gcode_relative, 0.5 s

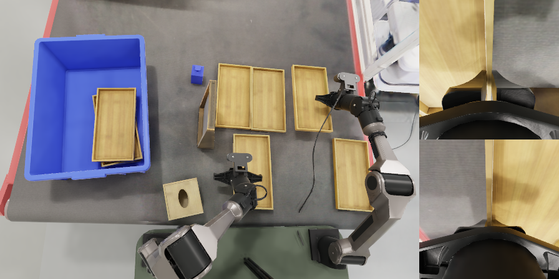R 558 -339 78, 46 -2 -89, 4 100 1, 5. L 274 37 43, 46 -2 -89, 3 100 -1, 5. Camera 149 205 952, 25 -8 -96, 0 -100 8

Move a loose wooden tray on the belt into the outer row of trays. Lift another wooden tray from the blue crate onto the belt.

T1 G91 G1 X0.0 Y0.0 Z0.0 A0.0 B0.0 C0.0 S0.0
T2 G91 G1 X0.2 Y-0.5 Z0.2 A-0.2 B-0.2 C-0.5 S0.0
